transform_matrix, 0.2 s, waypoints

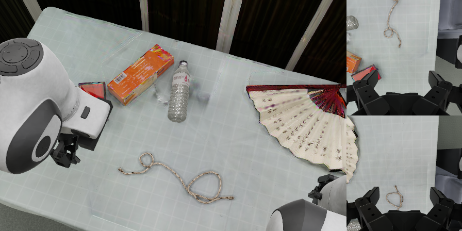R 334 -243 323, 2 1 -100, -100 2 -2, 85. L 336 249 325, 1 -3 -100, -100 -1 -1, 85. Camera 160 -18 1028, 38 13 -91, 33 -94 0
right matrix: -0.017 -1.000 0.024 0.334 -1.000 0.017 0.007 -0.243 -0.007 -0.024 -1.000 0.323; gripper: 0.085
left matrix: 0.011 -1.000 0.014 0.336 -1.000 -0.011 -0.027 0.249 0.028 -0.014 -1.000 0.325; gripper: 0.085

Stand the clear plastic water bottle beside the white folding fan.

left matrix: 0.067 -0.998 0.006 0.347 -0.998 -0.067 -0.021 0.246 0.021 -0.005 -1.000 0.318
